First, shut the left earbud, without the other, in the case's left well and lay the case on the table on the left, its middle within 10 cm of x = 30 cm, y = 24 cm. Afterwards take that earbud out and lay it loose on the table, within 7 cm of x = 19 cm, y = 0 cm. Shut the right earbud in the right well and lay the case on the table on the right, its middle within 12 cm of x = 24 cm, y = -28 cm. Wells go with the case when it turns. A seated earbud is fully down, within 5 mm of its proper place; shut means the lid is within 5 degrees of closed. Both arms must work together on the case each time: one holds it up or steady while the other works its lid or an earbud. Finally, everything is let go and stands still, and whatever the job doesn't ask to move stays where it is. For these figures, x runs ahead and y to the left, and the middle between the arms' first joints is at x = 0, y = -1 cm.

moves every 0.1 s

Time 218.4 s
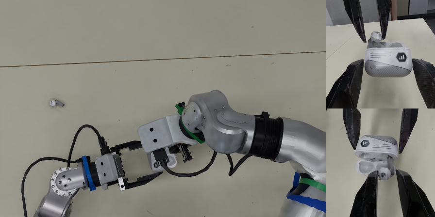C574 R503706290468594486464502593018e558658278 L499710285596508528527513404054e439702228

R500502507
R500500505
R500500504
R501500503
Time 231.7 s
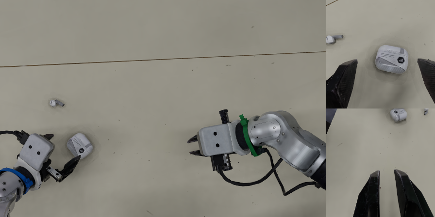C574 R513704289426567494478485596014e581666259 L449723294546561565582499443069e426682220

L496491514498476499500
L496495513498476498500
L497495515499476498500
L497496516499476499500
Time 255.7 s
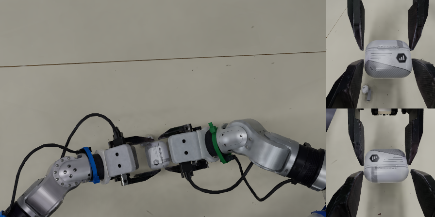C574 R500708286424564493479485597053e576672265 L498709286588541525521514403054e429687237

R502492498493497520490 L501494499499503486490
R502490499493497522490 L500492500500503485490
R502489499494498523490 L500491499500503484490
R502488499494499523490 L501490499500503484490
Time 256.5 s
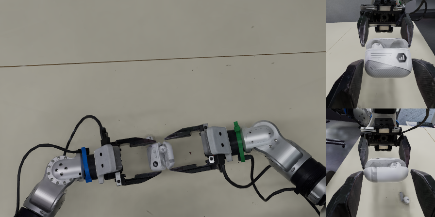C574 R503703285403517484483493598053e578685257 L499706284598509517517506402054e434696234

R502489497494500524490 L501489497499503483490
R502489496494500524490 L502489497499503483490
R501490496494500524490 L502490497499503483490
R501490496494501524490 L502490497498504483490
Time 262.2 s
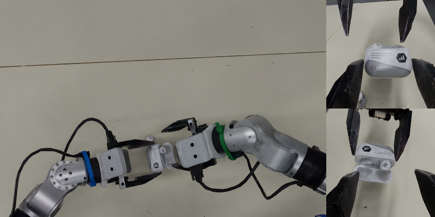C574 R503705289424565497470469590062e577671264 L498710284593529524522511403054e430690234

hold
hold
R498501499500500500463
R496502499500500501463
R493503498499499502475
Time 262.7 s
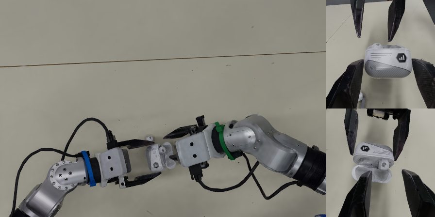C574 R502705289424565498471468590029e577672264 L498710284593529524522511403054e430690234

R491504497499499502494
R492505497
R494506497498500501500
R496505496
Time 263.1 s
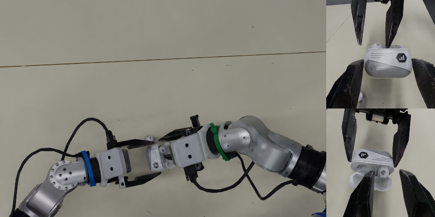C574 R500706289423563498471468590026e576673265 L498710284593529524522511403054e430690234

R497504497
R499503498
R499503498
R499502497
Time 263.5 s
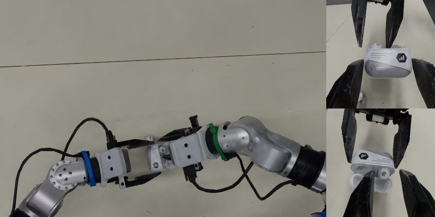C574 R499706289423563498471468590026e576673265 L498710284593529524522511403054e430690234

R499502497
R499502497
R499501498
hold
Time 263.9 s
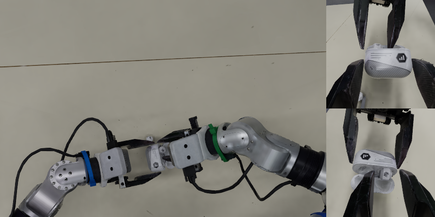C574 R499707288423563497471469591026e576674265 L498710284593529524522511403054e430690234

hold
hold
R500500499500500500480
R500500499500500500480
R500500500500500500490
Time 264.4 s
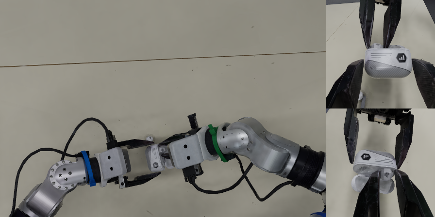C574 R499707288423563497471469591014e576674265 L498710285593529524522511403054e430690234

R500500500500500500493
R500500500500500500493
R500500500500500500493
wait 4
R503499501
R506499502
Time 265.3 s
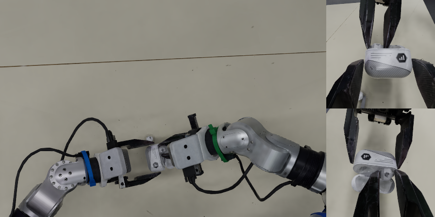C574 R499707288422563497471469590014e576673265 L498710285593529524522511403054e430690234

R509498503
R512498505
R514498506
R514499506 L498503501
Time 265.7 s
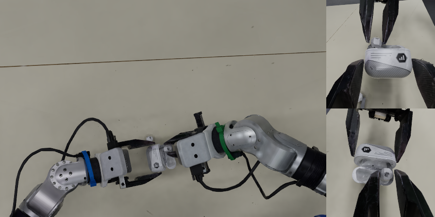C574 R502706289422563496470469590014e577673263 L498710284593529524522511403054e430690234

R510498505
R509497504
R509496505
R509496505
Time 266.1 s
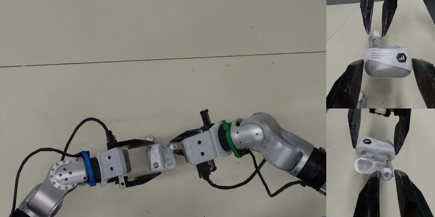C574 R505705290423564497470469590014e579672262 L498710285593529524522511403054e430690234

R506496504
R503497503
R501498502
R501499502
R501499502
R501498502
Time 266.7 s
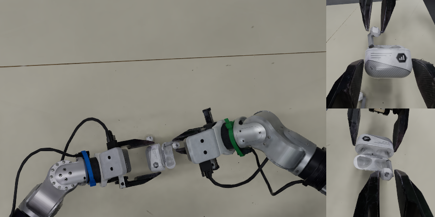C574 R506705290423564497470468590014e579671262 L498710285593529524522511403054e430690234

R501499501
hold
hold
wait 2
R509496502 L492505499502500494490
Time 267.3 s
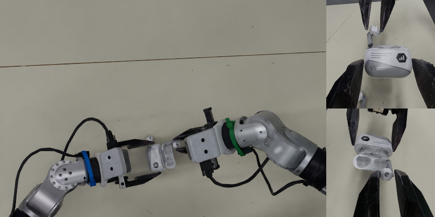C574 R507705291423563497471469590014e580671261 L498710285593528524522511403054e430691234

R519493503 L483510499504499487490
R519505496495504501490 L476515499505498482490
R513518489491509502490 L475515499506499482490
R499528482488511502490 L483510499505499489490
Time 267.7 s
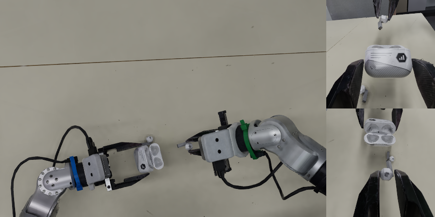C574 R513708289422563499478475594014e582671257 L491714285596509527525512404054e434697230

R490532480488511501490 L490505498502499495490
R488527484491509500490 L497501498
R487529485491509500490 L499501498
R487529486491508500490 L500501498
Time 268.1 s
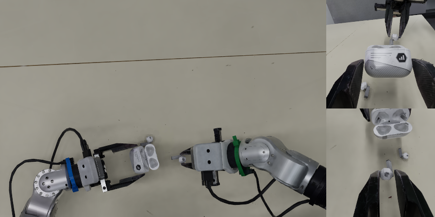C574 R509717285422562502491485598014e582675256 L490715284596507527526514404054e435698229

R486529485490507500490
R492519490493505500490
R494516492495504500490
R495516493495504500490
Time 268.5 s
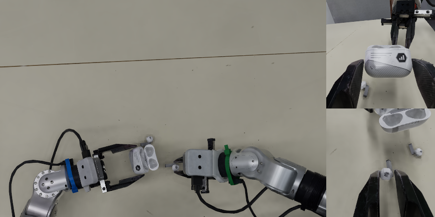C574 R506724282422562503498492600014e581680256 L490715284596506527526513404054e435698229

R494517493495503500490
R496515494496503499490
R496512495496502500490
R497511495497501500490
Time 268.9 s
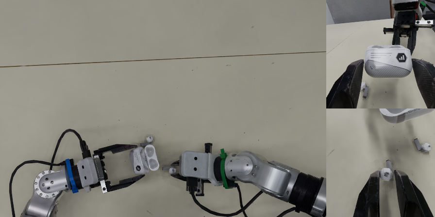C574 R505729281422562504503497600014e579683256 L490715284596506527526513404054e435698229

R496511495497501500490
R496510494497501500490
R496509494497501500490
R498507494
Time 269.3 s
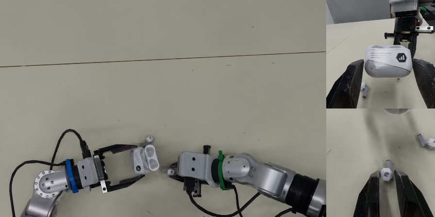C574 R504731281422562505506499600014e579685256 L490715284596506527526513404054e435698229

R498504495
R498503495
R498502495
R498502495
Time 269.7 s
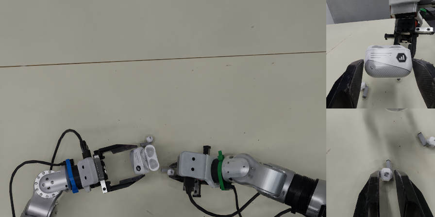C574 R504732281422562505506500600014e578685256 L490715284596506527526513404054e435698229

R498502495
R498501495
R499501497
R499500498
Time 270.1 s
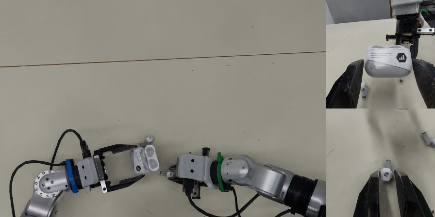C574 R504732280422562504505501600014e578685256 L490715284596506527526513404054e435698229

hold
hold
hold
R500500500500500500523
R500500500500500500523
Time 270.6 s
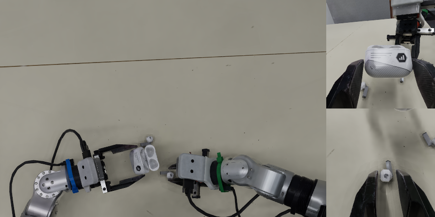C574 R504732280422562504505501600025e578685256 L490715284596506527526513404054e435698229

R500500500500500500517
hold
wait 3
R500497500
R500494500
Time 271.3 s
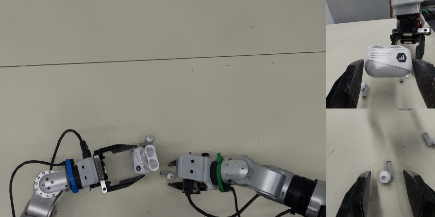C574 R504732279422562503505501600035e578685256 L490715284596506527526513404054e435698229

R505481500
R511469502
R502470514500496499500 L485498498
R490477524500491498500 L471496495
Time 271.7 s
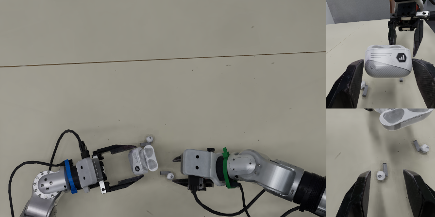C574 R505723282422563501501499600035e580680258 L488715283596506527526512404054e435698228

R489489523499494498500 L472495497
R494500526499496497500 L484496501
R493504527499495497500 L495498502
R490504530501494498500 L497500502
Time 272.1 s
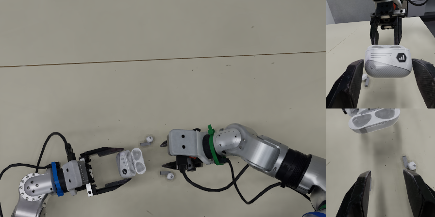C574 R499722289424564493492502600035e573681265 L483714282596505526526512404054e433696227

R497504524501497497500 L497500502
R498506519501498498500 L497500502
R497506517501497498500 L498499501
R496506516502497499500
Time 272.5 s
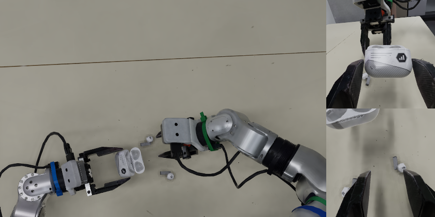C574 R498725294425566489488503599035e567682269 L483714282596506527526512404054e433696227

R498504515502498499500
R499502513502498499500
R498501513502498499500
R498501512502498499500
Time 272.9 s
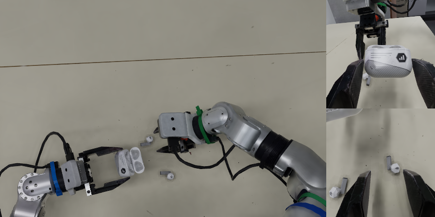C574 R497727297427567487484503599035e564683271 L483714282596506527526512404054e433696227

R498502512
R499500511502499499500
R499498509
R500497507
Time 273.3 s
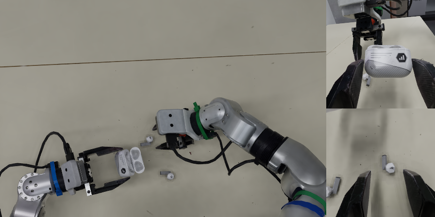C574 R496729298427567486483503599035e562684272 L483714282596506527526513404054e433696227

R500496505
R500496505
R500496504
R500497504
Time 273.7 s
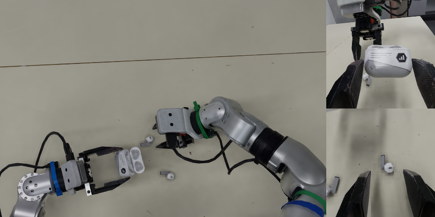C574 R496728299428568486483502599035e562684272 L483714282596506527526513404054e433696227

R500497503
R500498502
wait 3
R498504500
R495508500
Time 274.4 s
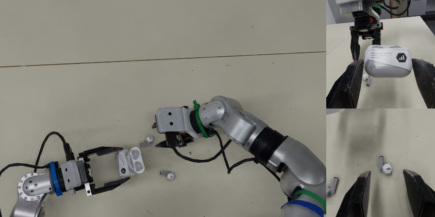C574 R496728299427567487483501599035e561684272 L483714282596506527526513404054e433696227

R494512499
R495514498
R496514498
R498510498
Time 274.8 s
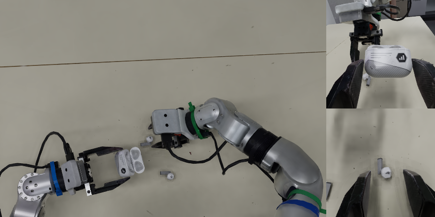C574 R494731300427567487483501599035e559685273 L483714282596506527526513404054e433696227

R498509498
R498510498
R497511498
R497512497
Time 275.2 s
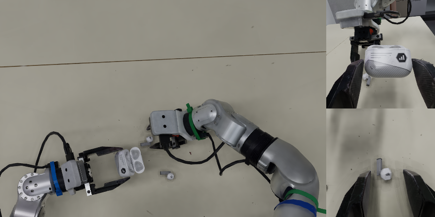C574 R493733300427567487483501599035e558687272 L483714282596506527526513404054e433696227

R498509497
R499506497
R500504497
R500504497
R500504497
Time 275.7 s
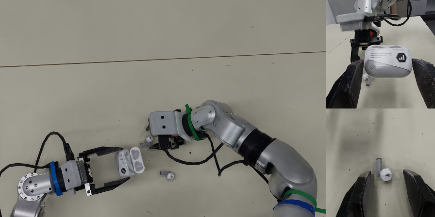C574 R492734299427567487483500599035e557687272 L483714282596506527526513404054e433696227

R500504497
R500503498
R500501498
hold
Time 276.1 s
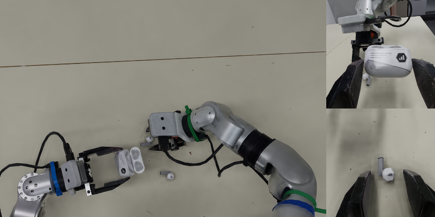C574 R492735299427567487483501599035e557688272 L483714282596506527526513404054e433696227

hold
hold
hold
R501500501500500500476
